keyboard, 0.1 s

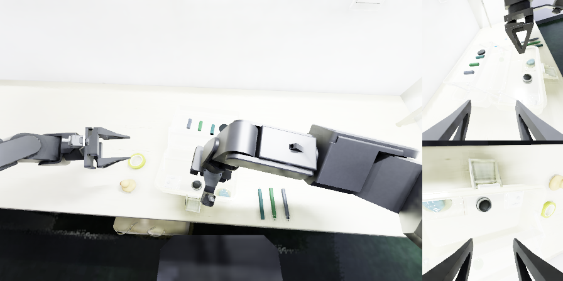R -31 511 201, -37 93 8, -92 -37 14, 49. L -242 452 251, 93 30 20, 9 34 -94, 54. Base. Camera 645, -1 86 52, 100 1 0

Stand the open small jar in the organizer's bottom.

R> f1 s3
